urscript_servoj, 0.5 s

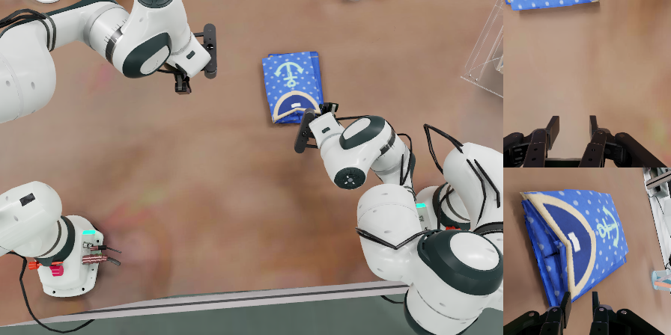R joints -34 -59 103 -161 -45 192 54, 318 -226 66, 76 -2 -65, 62 -25 74, 29. L joints 25 0 -73 -128 0 128 45, 362 148 235, 1 -1 -100, -100 3 -1, 38. Camera -153 14 1202, 27 -2 -96, -8 -100 -1
servoj([-0.5973, -1.0311, 1.7920, -2.8096, -0.7820, 3.3538, 0.9413]) # right
rq_move(168) # right
servoj([0.4441, -0.0030, -1.2735, -2.2363, -0.0036, 2.2257, 0.7837]) # left
rq_move(140) # left

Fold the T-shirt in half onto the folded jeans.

servoj([-0.3821, -0.6693, 1.4089, -2.8560, -0.9228, 3.1151, 0.7124]) # right
rq_move(141) # right
servoj([0.4441, -0.0031, -1.2735, -2.2420, -0.0052, 2.2313, 0.7834]) # left
rq_move(139) # left
